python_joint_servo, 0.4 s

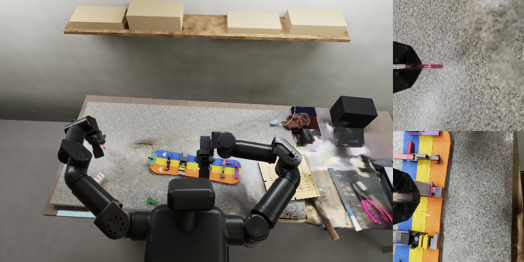R joints 87 -141 -88 -120 9 -9 88, 353 -55 189, 9 -1 -100, 2 100 0, 10. L joints -107 53 -137 -47 -43 -48 -15, 532 573 80, 30 15 -94, -44 90 0, 6. Camera -151 -37 1344, 53 2 -85, 5 -100 0
right.servo_j([1.517, -2.456, -1.533, -2.091, 0.149, -0.152, 1.534])
right.gripper.move(0.010)
left.servo_j([-1.859, 0.928, -2.391, -0.815, -0.745, -0.837, -0.257])
left.gripper.move(0.006)

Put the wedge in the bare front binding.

right.servo_j([1.663, -2.604, -1.518, -2.022, 0.300, -0.026, 1.531])
right.gripper.move(0.000)
left.gripper.move(0.000)
